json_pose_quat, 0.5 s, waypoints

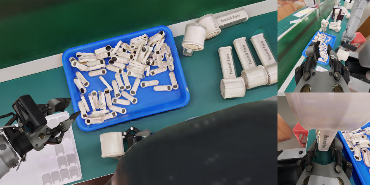R 209 110 32, 14 97 -22, 99 -14 1, 43. L 310 162 255, 35 -89 -29, -93 -37 0, 21. Camera 183 42 1022, 16 -4 -99, -26 -96 0
{"right": {"position": [0.209, 0.110, 0.032], "rotation": [0.407, -0.587, -0.515, -0.474], "gripper": 0.043}, "left": {"position": [0.310, 0.162, 0.255], "rotation": [0.334, 0.664, -0.454, 0.492], "gripper": 0.021}}

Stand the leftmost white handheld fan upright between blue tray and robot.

{"right": {"position": [0.208, 0.109, 0.030], "rotation": [0.405, -0.589, -0.517, -0.472], "gripper": 0.058}, "left": {"gripper": 0.022}}
